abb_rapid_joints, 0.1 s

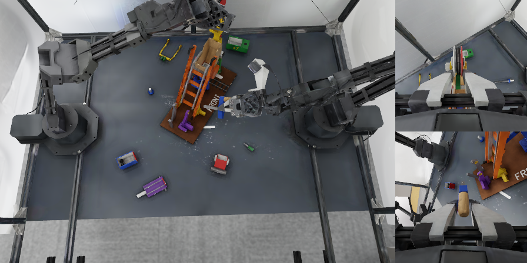R joints 8 -22 48 -65 16 135, -13 -90 218, 12 84 -54, 41 -53 -74, 20. L joints 13 24 -44 34 78 -44, 220 -59 357, 60 -37 -71, -53 -85 -1, 16. Camera -319 -13 968, 30 1 -95, -2 -100 -1
T_ROB_R: MoveAbsJ [7.9,-22.2,47.8,-65.1,16.4,134.9], vmax, fine, tool0;
T_ROB_R: g_MoveTo 19.8;
T_ROB_L: MoveAbsJ [12.5,24.1,-44.0,34.2,78.0,-44.5], vmax, fine, tool0;
T_ROB_L: g_MoveTo 15.9;

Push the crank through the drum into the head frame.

T_ROB_R: MoveAbsJ [-0.3,-24.5,48.8,-68.2,8.9,139.5], vmax, fine, tool0;
T_ROB_R: g_MoveTo 0.0;
T_ROB_L: g_MoveTo 0.0;
